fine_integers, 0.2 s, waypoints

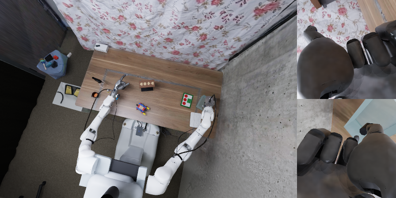R 653 -572 106, 0 -31 -95, -95 30 -9, 29, tips -27 -150 234, -25 -187 233, 0 -139 141, 17 -145 132, 34 -150 121. L 661 201 156, 43 -90 10, 84 36 -40, 97, tips -55 117 234, -58 232 229, -8 139 139, 10 147 132, 30 150 125. Camera 310 -83 1305, 19 5 -98, 25 -97 0
65329,-57248,10590,17139,-23761,3763,2928,-2694,-15045,23423,-2485,-18691,23313,-34,-13897,14137,1741,-14460,13162,3402,-14978,12117,66143,20126,15583,5538,15017,-12282,9698,-5524,11684,23405,-5802,23204,22946,-839,13909,13939,987,14668,13249,3011,14965,12488

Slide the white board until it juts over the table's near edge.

65379,-57442,12790,17168,-23771,3846,3273,-2671,-15102,23406,-2471,-18643,23301,-34,-13897,14137,1741,-14460,13162,3402,-14978,12117,66143,20126,15583,5538,15017,-12282,9700,-5524,11684,23405,-5802,23204,22946,-839,13908,13940,987,14668,13249,3011,14966,12488
